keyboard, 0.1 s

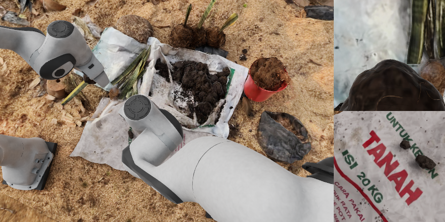R -71 744 136, 0 100 0, -80 0 61, 69. L -307 757 367, -3 100 -2, 73 1 -68, 67. Camera 923, 0 96 26, 100 0 0

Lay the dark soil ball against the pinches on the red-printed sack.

R> d12 r3 q1 z4 L> d3 s12 e1 x3
